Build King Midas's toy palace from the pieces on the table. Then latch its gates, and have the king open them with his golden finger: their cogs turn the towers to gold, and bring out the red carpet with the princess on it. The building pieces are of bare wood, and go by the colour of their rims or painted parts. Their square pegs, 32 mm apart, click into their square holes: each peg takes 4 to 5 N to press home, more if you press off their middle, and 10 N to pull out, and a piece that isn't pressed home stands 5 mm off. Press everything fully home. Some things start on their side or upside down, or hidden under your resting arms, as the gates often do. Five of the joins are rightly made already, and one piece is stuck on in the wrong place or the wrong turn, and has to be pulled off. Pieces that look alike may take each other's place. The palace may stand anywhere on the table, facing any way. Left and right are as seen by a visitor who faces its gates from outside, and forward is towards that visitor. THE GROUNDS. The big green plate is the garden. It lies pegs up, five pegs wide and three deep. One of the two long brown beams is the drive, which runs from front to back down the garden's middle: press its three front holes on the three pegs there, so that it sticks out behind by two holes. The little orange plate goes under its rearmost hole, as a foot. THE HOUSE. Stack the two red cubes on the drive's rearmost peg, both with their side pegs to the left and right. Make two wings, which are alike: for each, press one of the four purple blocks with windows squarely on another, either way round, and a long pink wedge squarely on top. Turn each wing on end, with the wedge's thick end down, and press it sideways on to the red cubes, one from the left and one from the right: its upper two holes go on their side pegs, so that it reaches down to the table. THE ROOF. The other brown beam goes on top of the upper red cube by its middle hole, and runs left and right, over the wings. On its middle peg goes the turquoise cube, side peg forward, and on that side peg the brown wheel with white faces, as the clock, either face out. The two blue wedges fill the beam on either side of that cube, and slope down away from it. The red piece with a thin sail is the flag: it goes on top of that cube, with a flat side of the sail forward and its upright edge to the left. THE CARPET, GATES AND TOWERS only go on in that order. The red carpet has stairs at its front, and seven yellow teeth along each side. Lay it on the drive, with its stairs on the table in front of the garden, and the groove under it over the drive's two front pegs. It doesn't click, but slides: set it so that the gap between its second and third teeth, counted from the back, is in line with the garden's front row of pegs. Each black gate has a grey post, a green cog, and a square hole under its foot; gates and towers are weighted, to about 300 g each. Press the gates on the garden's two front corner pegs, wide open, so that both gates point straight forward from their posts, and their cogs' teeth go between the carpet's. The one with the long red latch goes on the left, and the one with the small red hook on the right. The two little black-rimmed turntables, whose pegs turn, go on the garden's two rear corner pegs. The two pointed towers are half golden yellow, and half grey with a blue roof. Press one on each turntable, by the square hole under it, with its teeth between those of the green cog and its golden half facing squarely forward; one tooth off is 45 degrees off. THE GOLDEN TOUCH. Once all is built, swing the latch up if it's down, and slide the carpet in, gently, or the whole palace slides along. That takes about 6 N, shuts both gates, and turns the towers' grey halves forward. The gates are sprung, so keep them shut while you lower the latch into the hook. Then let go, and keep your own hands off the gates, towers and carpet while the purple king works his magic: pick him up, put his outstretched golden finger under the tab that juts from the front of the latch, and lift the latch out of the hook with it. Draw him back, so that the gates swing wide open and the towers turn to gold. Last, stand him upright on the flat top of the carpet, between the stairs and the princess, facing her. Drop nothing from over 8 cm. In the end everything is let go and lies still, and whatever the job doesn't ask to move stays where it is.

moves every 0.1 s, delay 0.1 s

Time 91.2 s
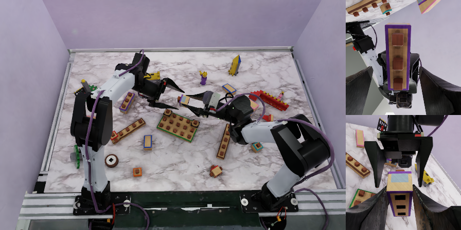C560 R513693379406492532533461586031 L511700382584553490535461585065

L505508505
L506509505
L507510504
L507511503
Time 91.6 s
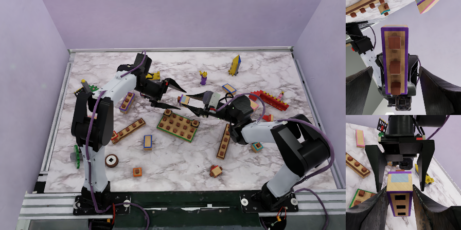C560 R513693379406492532533461586031 L513701383585553491534460585065

L504511504
L502510505501498503500
L500509505501498503500
L499509505501498503500
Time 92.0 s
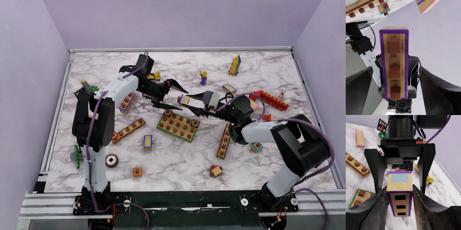C560 R513693379406492532533461586031 L514701382585552490534460585065

L499509505501499503500
L499508505501499503500
L499508505501499503500
L499508505501499503500
L499508505501499503500
L499508505501499503500
L499507505501499503500
L500507504501499503500
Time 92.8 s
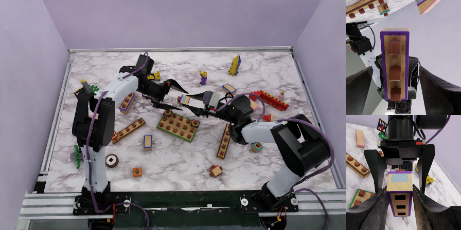C560 R513693379406492532533461586031 L514702382585552491534460585065

L500506504
L500505504
L500505503
L500504503
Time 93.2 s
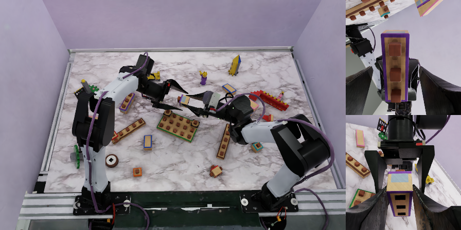C560 R513693379406492532533461586031 L514702383584554491534460585065

L500504503
L500504503
L500504503
L500504503
L500504503
L501504503
L501503502
L501502502
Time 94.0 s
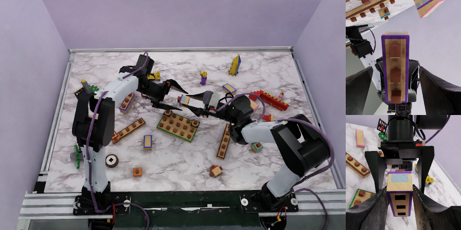C560 R513693379406492532533461586031 L514703383583554492534461585065

L501502502
L501501502
L501501502500500499460
L501501502500500499460
L501502502500500499460
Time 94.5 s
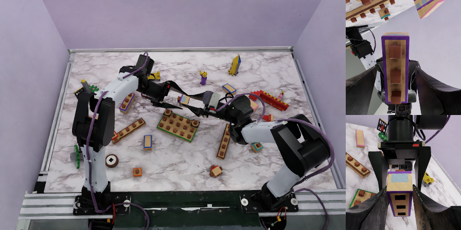C560 R513693379406492532533461586031 L514703383583555492534460585043

L501502501500500500469
L501502501500500500469
L501502501500500500469
L501502501
